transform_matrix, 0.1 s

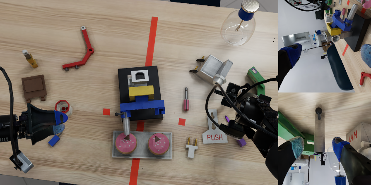R 374 -275 47, 53 -13 -84, 26 97 2, 43. L 209 165 186, 29 -92 -27, -2 27 -96, 91. Camera 60 -25 895, 32 4 -95, 12 -99 0
right matrix: -0.809 0.255 0.530 0.374 0.222 0.967 -0.127 -0.275 -0.545 0.015 -0.839 0.047; gripper: 0.043
left matrix: -0.957 -0.018 0.290 0.209 -0.284 0.272 -0.919 0.165 -0.063 -0.962 -0.266 0.186; gripper: 0.091

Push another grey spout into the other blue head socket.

right matrix: -0.806 0.243 0.539 0.379 0.207 0.970 -0.127 -0.273 -0.554 0.009 -0.832 0.042
left matrix: -0.956 -0.018 0.291 0.209 -0.285 0.273 -0.919 0.164 -0.063 -0.962 -0.266 0.186
